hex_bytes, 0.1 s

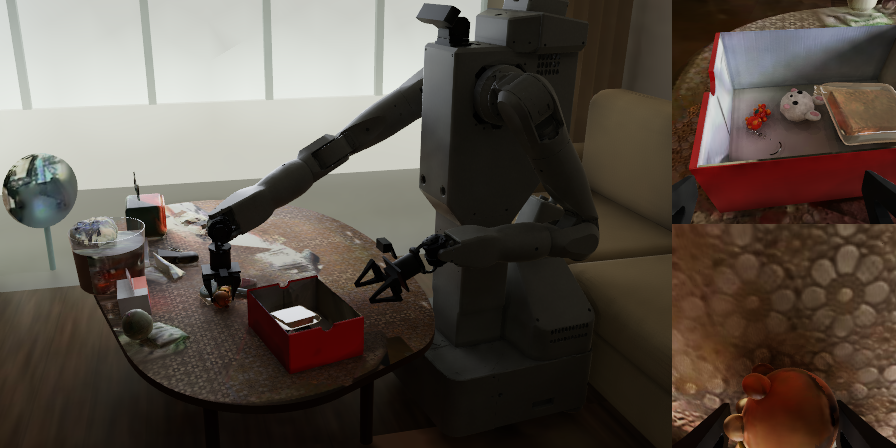R -318 865 1772, -1 100 -1, -96 -1 -26, 55. L 75 754 1580, -86 40 -32, -35 -1 94, 89. Camera 892, 0 34 94, 100 0 0

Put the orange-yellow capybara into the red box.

80E7F579980080080076880080080080080080001E
